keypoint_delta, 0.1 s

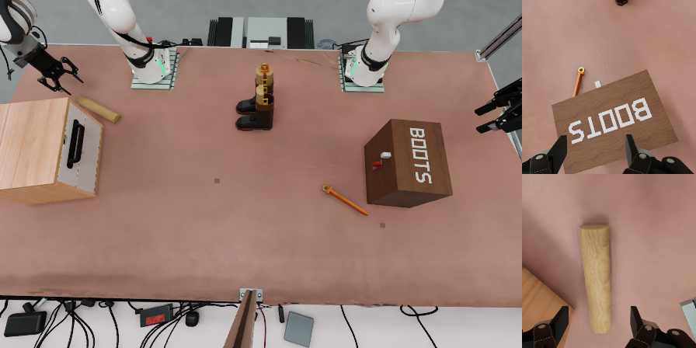R -802 814 673, 29 94 -17, 51 -1 86, 70. L 575 522 326, -40 92 -3, 39 20 90, 65. Camera 936, 0 95 32, 100 0 0

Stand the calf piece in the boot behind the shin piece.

R492528495502499496502499506 L500500500498499496501501504
